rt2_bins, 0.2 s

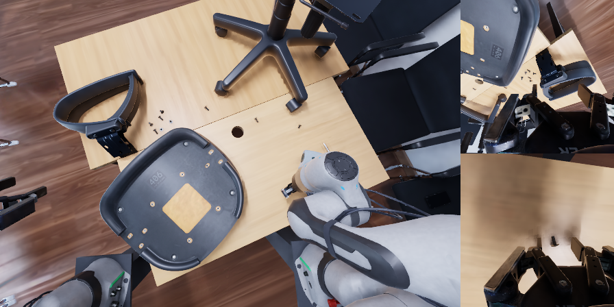R 275 -320 18, -14 -4 -99, -45 89 3, 53. L 319 379 318, 45 -15 -88, 33 94 1, 71. Camera 290 -54 742, 18 -4 -98, -6 -100 3

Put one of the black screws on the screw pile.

0 128 128 128 128 128 128 103 128 128 128 128 128 128 51
